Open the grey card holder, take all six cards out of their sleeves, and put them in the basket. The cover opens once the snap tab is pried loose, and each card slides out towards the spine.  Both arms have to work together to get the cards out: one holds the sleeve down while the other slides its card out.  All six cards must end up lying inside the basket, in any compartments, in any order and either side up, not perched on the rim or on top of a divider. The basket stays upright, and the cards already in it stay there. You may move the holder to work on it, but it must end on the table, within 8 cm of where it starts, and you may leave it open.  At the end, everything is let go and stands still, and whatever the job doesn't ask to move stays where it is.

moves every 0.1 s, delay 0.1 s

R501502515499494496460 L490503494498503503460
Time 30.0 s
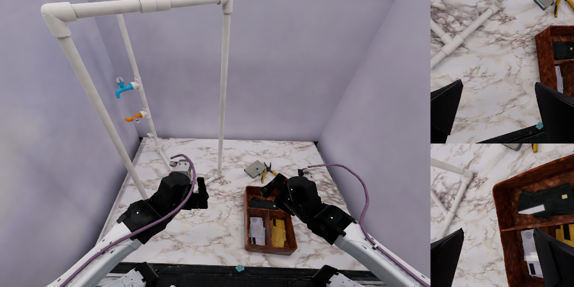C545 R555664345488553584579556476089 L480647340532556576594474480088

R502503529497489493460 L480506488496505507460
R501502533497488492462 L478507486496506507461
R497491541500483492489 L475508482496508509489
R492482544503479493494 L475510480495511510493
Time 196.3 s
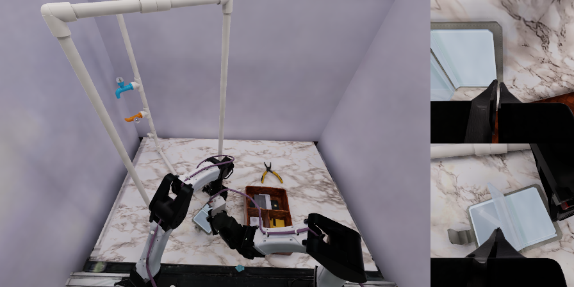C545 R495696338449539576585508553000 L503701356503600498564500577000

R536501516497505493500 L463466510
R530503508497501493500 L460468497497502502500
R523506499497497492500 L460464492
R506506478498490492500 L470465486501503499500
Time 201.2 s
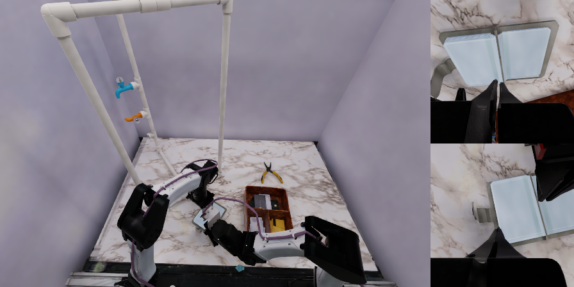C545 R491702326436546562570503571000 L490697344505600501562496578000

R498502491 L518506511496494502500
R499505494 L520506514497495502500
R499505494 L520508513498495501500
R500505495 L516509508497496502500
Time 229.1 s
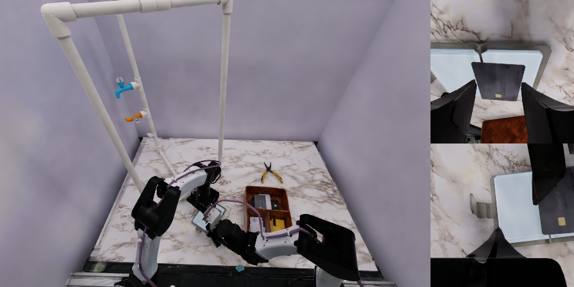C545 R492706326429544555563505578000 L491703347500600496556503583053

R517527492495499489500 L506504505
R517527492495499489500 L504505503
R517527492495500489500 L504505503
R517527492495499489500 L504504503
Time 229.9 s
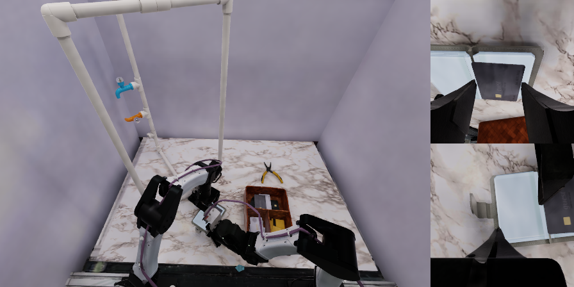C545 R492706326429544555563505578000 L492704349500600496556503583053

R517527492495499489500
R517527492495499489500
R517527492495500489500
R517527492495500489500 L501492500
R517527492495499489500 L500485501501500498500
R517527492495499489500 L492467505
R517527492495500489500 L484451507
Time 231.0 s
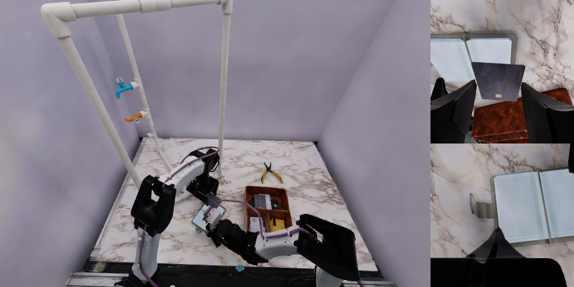C545 R492706326429544555563505578000 L491691355503600501557498582053

R517527492495499489500 L525474495511525505500
R517527492495499489500 L528475499513526505500
R517527492495499489500 L528477503515526505500
R517527492495499489500 L526481506515525506500
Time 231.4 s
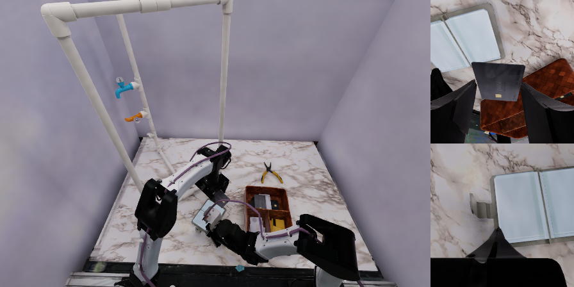C545 R492706326429544555563505578000 L501682355505599511573489568053

R517527492495500489500 L526487507515525507500
R517527492495499489500 L528492509515525507500
R517527492495499489500 L531496510515525507500
R517527492495499489500 L534498513516525506500
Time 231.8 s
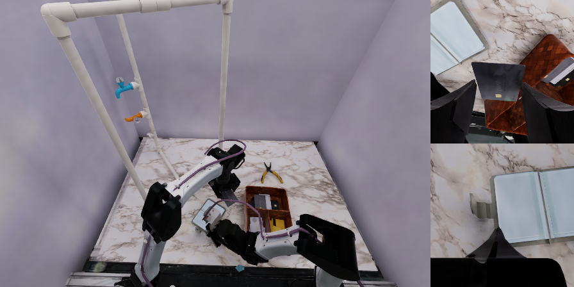C545 R492706326429544555563505578000 L511678356506598521586484548053

R517527492495499489500 L537496515518525505500
R517527492495499489500 L538495516519525504500
R517527492495500489500 L541495516519525504500
R517527492495500489500 L545494517519525503500
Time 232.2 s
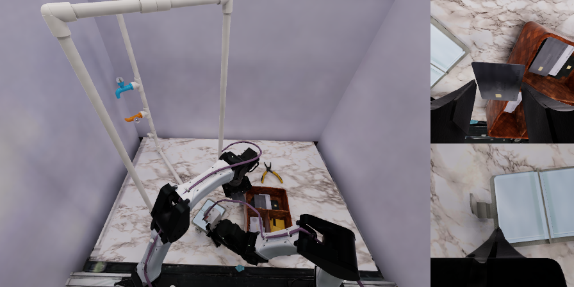C545 R492706326429544555563505578000 L522677357509595531595483525053

R517527492495499489500 L549496516518522503500
R517527492495499489500 L550498513516519503500
R517527492495499489500 L548499511514516502500
R517527492495500489500 L544508510512512502500
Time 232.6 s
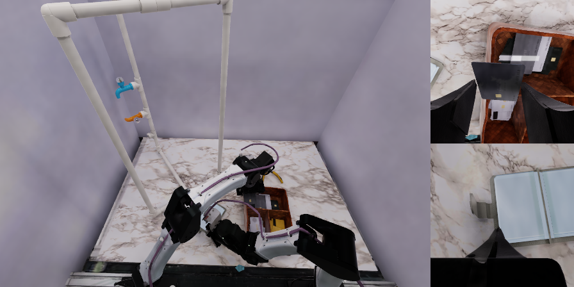C545 R492706326429544555563505578000 L537677359516590540598482502053

R517527492495499489500 L538515510510509502500
R517527492495499489500 L527515510508506502500
R517527492495500489500 L520519510507504501500
R517527492495499489500 L515517509507502501500
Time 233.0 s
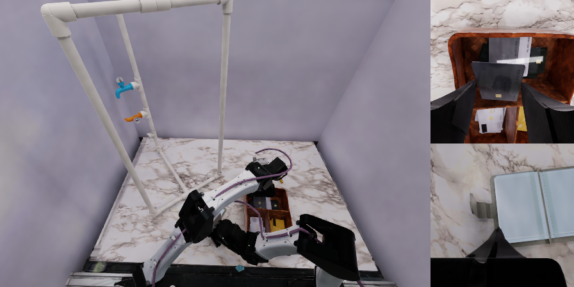C545 R492706326429544555563505578000 L548683360518589542598483493053

R517527492495499489500 L514515510507502499500
R517527492495499489500 L513517508506501500500
R517527492495500489500 L509517506505501501500
R517527492495500489500 L506518504504501502500
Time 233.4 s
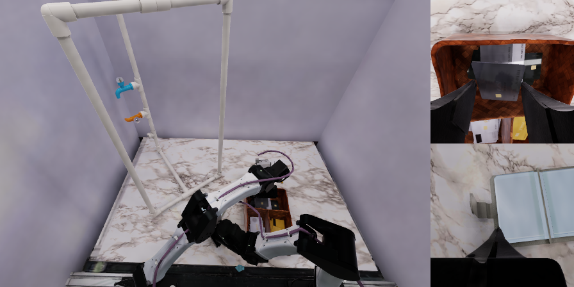C545 R492706326429544555563505578000 L552686361520587544598482492053

R517527492495499489500 L504517504504501502500
R517527492495499489500 L503517503504501502500
R517527492495500489500 L502518503503501502500
R517527492495500489500 L502518503503501502500
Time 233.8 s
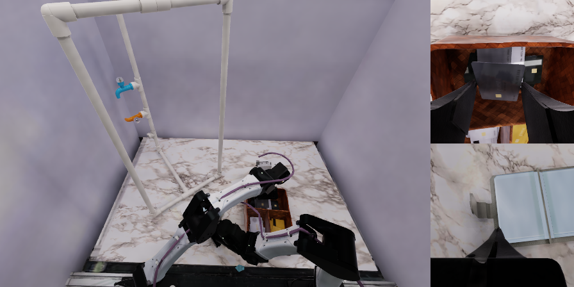C545 R492706326429544555563505578000 L553689361520587545598482492053

R517527492495500489500 L502517503503501502500
R517527492495499489500 L502516503503501502500
R517527492495499489500 L501514503503501502500
R517527492495499489500 L501512503503501502500
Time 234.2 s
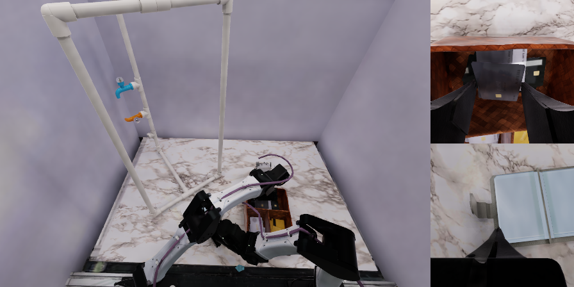C545 R492706326429544555563505578000 L553691361520587545598482492053

R517527492495499489500 L501510502503501502500
R517527492495500489500 L501509502503501502500
R517527492495499489500 L500509502503501502500
R517527492495499489500 L500508501503501502500
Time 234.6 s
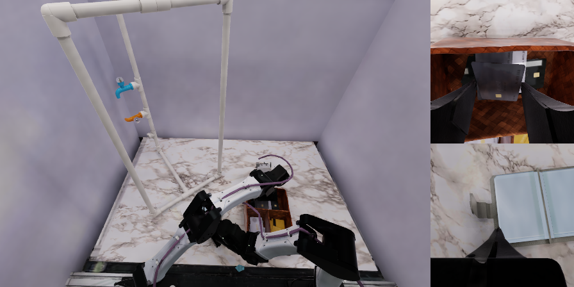C545 R492706326429544555563505578000 L553693361520587545598482492053

R517527492495499489500 L500505501
R517527492495500489500 L501500502
R517527492495499489500 L501498502
R517527492495499489500 L500498502
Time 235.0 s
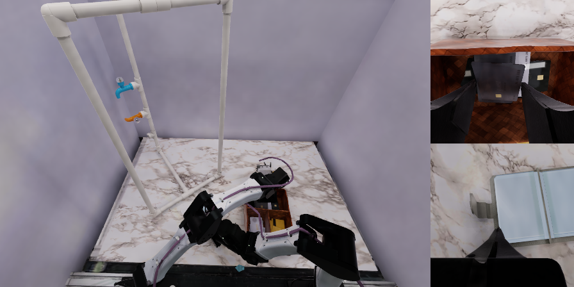C545 R492706326429544555563505578000 L553695361519586547598484490053

R517527492495499489500 L499498501
R517527492495499489500
R517527492495499489500
R517527492495499489500
R517527492495500489500 L499499500499500500514
R517527492495500489500 L499499500499500500509
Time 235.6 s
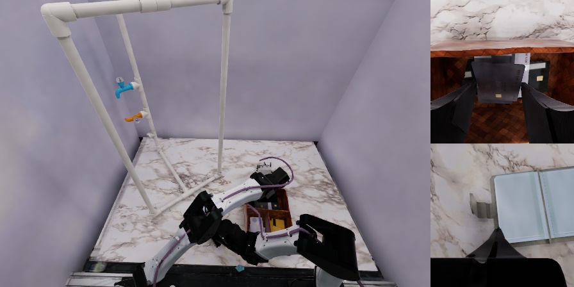C545 R492706326429544555563505578000 L553694362519586547598484490053

R517527492495499489500 L499499500499500500507
R517527492495499489500
R517527492495500489500
R517527492495500489500
